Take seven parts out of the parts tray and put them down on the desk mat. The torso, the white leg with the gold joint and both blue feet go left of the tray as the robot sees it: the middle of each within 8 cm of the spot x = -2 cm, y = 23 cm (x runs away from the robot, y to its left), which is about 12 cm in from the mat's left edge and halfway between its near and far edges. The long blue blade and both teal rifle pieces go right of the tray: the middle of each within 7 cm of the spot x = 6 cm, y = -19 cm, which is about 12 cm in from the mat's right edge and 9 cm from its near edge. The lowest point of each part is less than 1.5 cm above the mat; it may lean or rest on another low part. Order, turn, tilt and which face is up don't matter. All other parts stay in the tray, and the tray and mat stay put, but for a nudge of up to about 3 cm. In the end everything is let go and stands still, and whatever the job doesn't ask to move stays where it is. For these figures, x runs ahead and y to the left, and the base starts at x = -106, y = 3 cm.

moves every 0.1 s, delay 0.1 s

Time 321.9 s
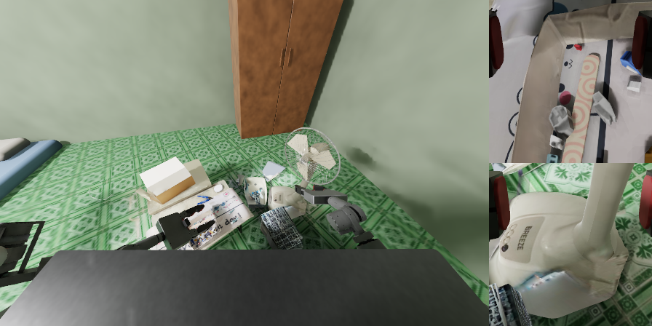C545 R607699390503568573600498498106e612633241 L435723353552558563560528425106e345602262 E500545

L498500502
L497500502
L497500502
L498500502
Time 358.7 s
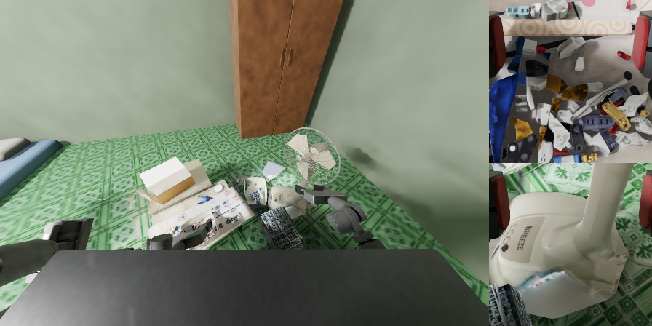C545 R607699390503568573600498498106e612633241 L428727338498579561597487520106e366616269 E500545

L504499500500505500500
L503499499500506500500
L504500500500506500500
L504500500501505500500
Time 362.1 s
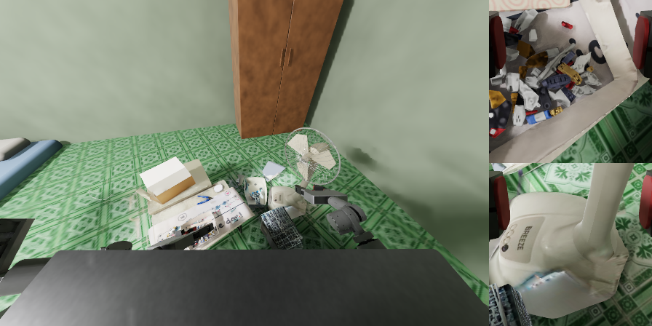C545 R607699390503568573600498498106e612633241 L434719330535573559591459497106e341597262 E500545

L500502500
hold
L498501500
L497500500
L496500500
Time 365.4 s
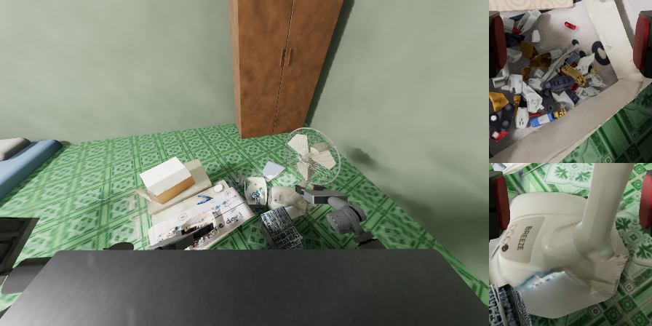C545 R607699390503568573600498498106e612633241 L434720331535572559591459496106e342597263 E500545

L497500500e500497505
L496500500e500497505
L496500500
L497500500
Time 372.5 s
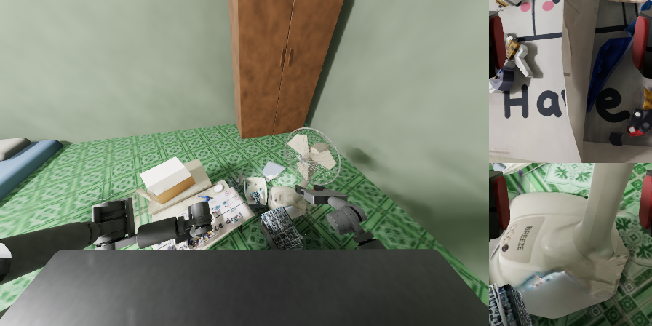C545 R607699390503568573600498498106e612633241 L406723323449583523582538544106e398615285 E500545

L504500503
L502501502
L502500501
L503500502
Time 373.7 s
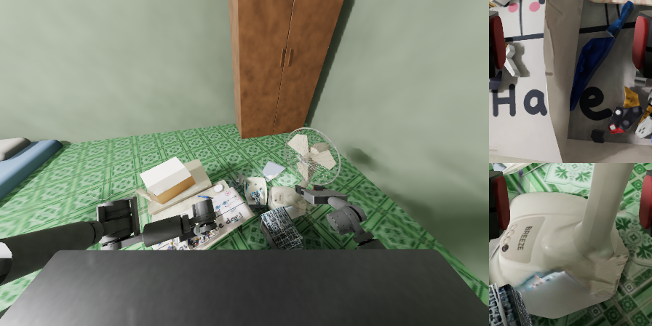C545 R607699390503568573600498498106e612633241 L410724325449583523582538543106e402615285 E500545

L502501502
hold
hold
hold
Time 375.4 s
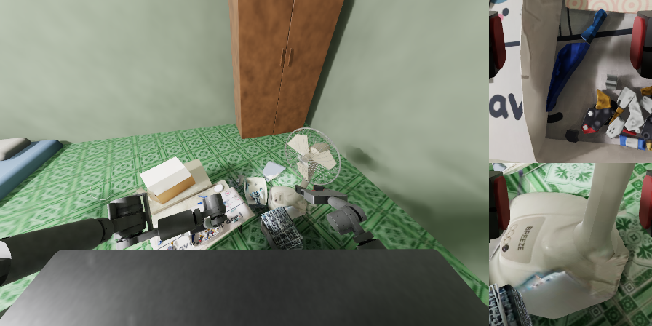C545 R607699390503568573600498498106e612633241 L420722333450583524582537543106e412612287 E500545

L500488499502502498500
L503488499504504496500
L504493499506507494500
L507497500507509492500
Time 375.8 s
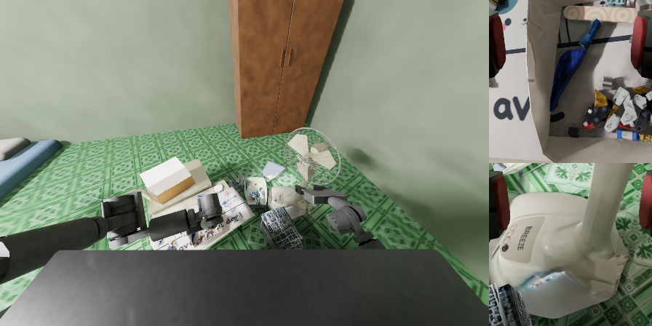C545 R607699390503568573600498498106e612633241 L422717333455584530586531540106e406612288 E500545

L504499500506506494500
L503500500506506494500
L505501500506508492500
L503501499505507493500
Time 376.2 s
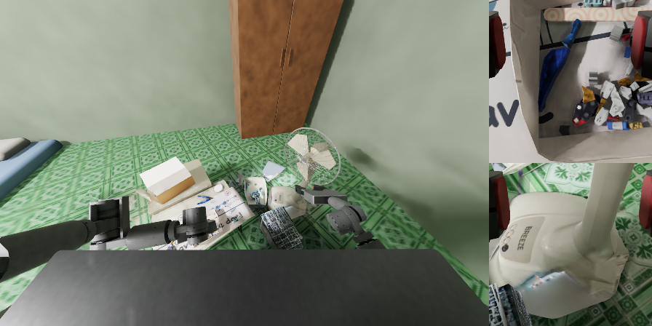C545 R607699390503568573600498498106e612633241 L424716332468585542593519533106e392614286 E500545

L503501500505507494500e470502489
L504502500505507493500e470500488
L504502500505507493500
L502502499503505496500
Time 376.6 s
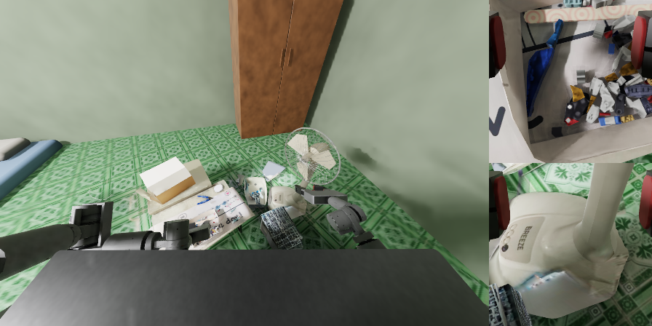C545 R607699390503568573600498498106e612633241 L426717332482584551597507524106e379614282 E500545

L502502499502504496500
L502502500503505495500
L502503500503505496500
L501503499503505496500
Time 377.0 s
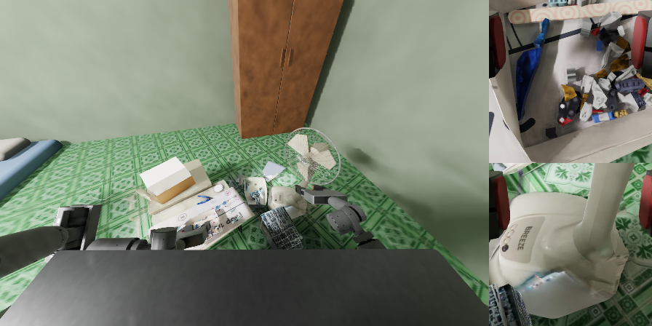C545 R607699390503568573600498498106e612633241 L427718332491583555599499517106e370612279 E500545

L503502499502505495500e482489499
L502503500502505496500e484489501
L501503501502504496500
L502502499502504496500
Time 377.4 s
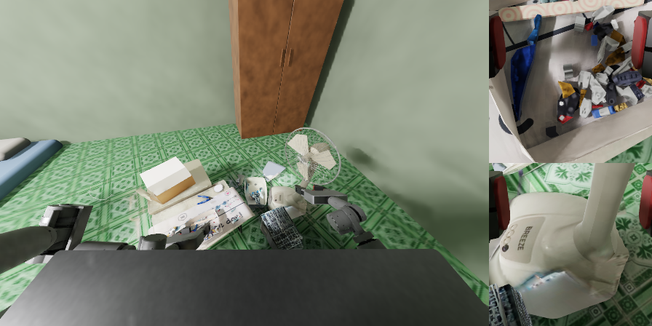C545 R607699390503568573600498498106e612633241 L427719331500581558599493509106e363608278 E500545

L502502499502505496500
L501503500502505496500
L501503500502503497500
hold
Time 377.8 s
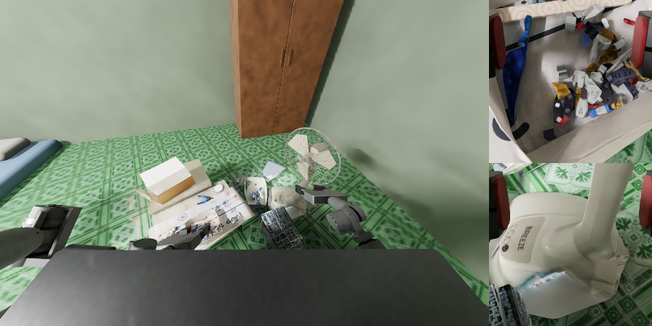C545 R607699390503568573600498498106e612633241 L428720331509579560599487503106e357605276 E500545

Le500497504
Le501497505
hold
hold
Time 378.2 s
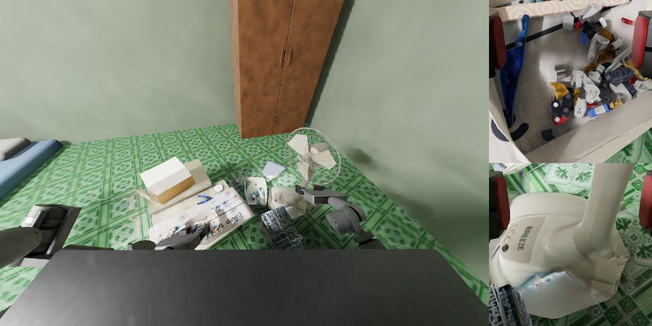C545 R607699390503568573600498498106e612633241 L428720331510579561599486502106e356604276 E500545

hold
L497500499
L495500498500498500500
L493500498
L492500497
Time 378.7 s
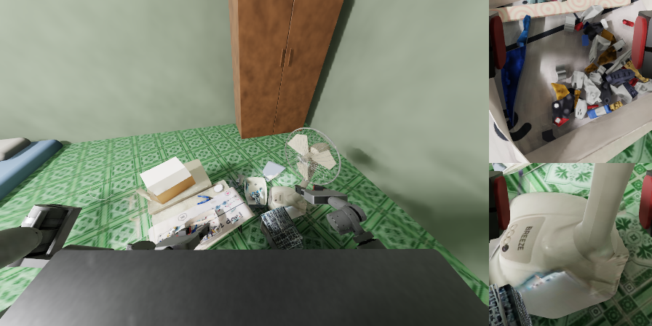C545 R607699390503568573600498498106e612633241 L427720331509579561599486503106e356604275 E500545

L494500498500499500500
L495501498
L495500498500498500500
L495500498e501497505
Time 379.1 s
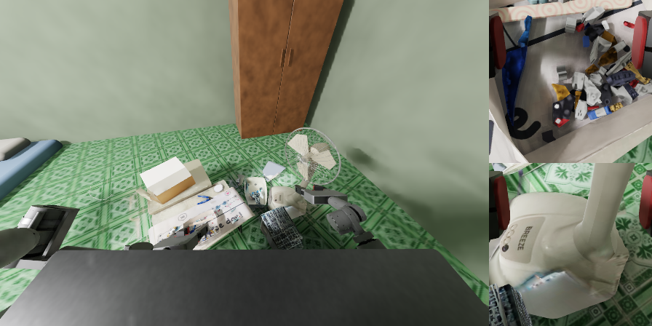C545 R607699390503568573600498498106e612633241 L425720331509578562599486504106e355604275 E500545

L496500498e501496506
L496500498
L496500499
L496501499500499500500
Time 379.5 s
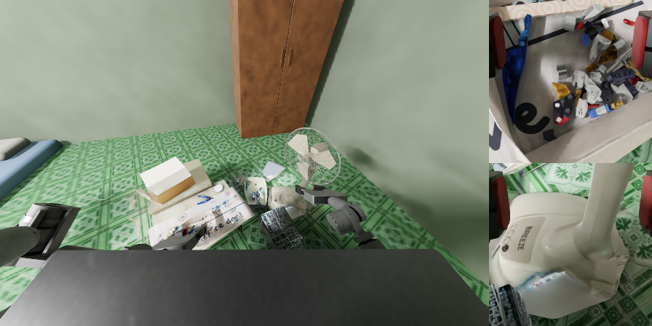C545 R607699390503568573600498498106e612633241 L423720329508579561599486505106e355603276 E500545

L497501499
L497500499
L497500498
L497500498e500496506
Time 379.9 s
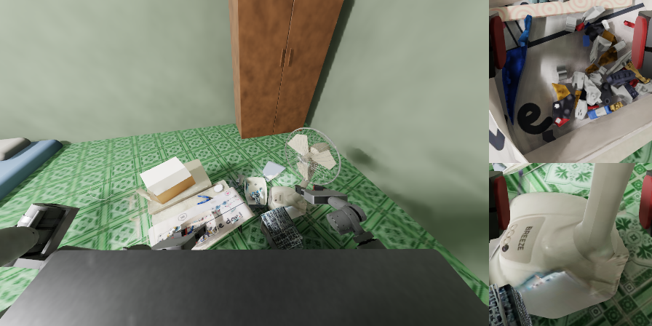C545 R607699390503568573600498498106e612633241 L422720329507578562599486506106e354603276 E500545

L497500499e501495507
L496500499
L498500499
L500500500
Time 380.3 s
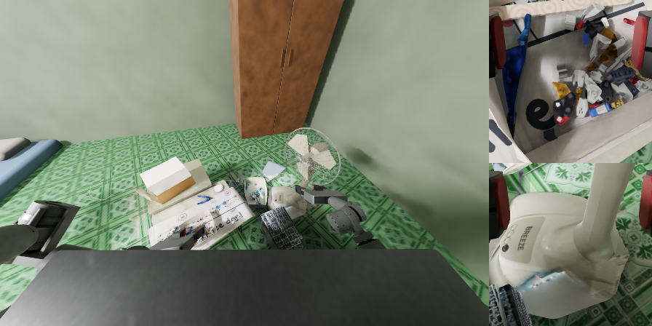C545 R607699390503568573600498498106e612633241 L420720328507579561599486506106e354602277 E500545

L502500501
hold
hold
Le502498505
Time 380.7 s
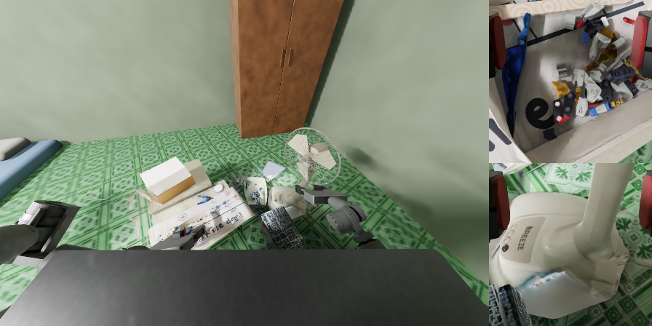C545 R607699390503568573600498498106e612633241 L420720328507579561599486506106e354602277 E500545

Le502498505
hold
hold
hold
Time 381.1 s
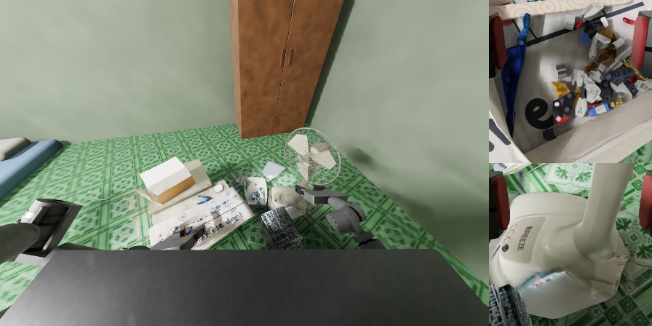C545 R607699390503568573600498498106e612633241 L420720328507579561599486506106e355601278 E500545

L504502503500500499500
L507503505
L506503504500500498500
L506504504500500496500
L504505504500500496500
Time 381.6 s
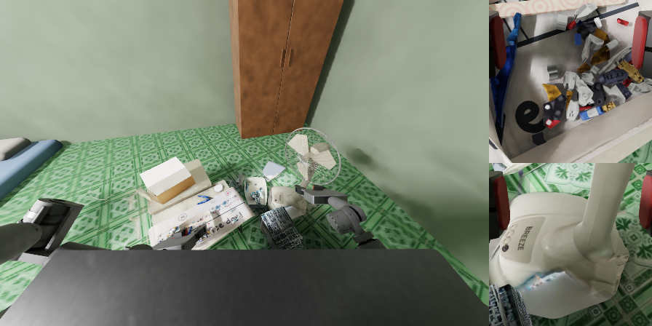C545 R607699390503568573600498498106e612633241 L423722329509579561598484506106e355601278 E500545

L502503503
L501503501501500498500
L500504501
L500502502e501497504
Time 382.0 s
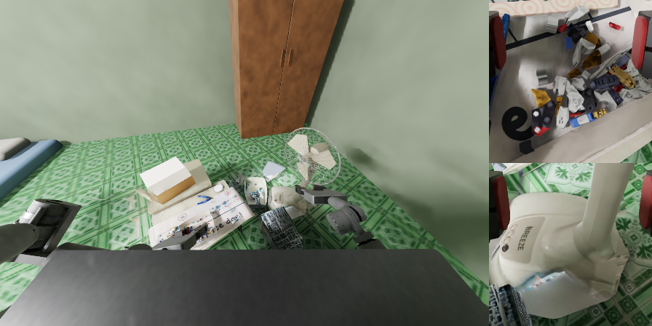C545 R607699390503568573600498498106e612633241 L424723331512578562598480506106e354601278 E500545

L500502500e502497506
hold
hold
L502501500500500499500
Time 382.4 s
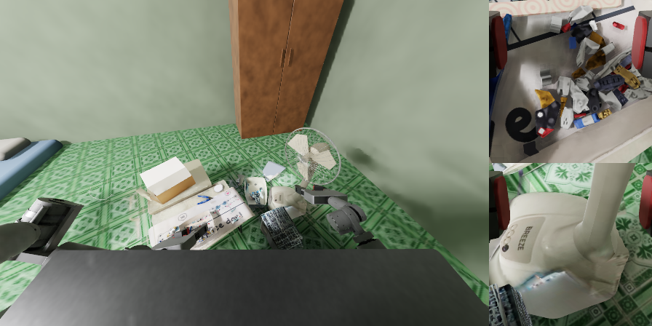C545 R607699390503568573600498498106e612633241 L423724331512577562598480506106e355601278 E500545

L504501500500501499500
L504500501
L504500501499502500500
L504500500
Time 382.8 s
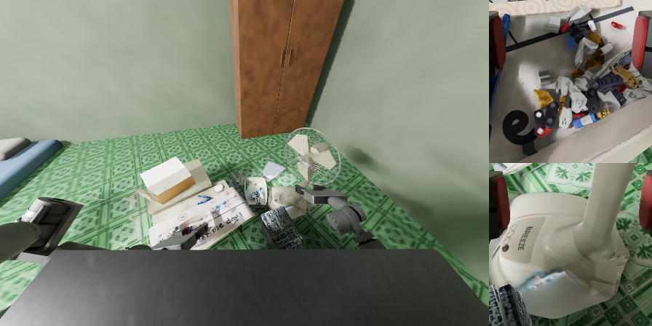C545 R607699390503568573600498498106e612633241 L424724332513577562598480505106e355600279 E500545

L504500500500501499500
L504500500500502500500
L504500500
L502501499
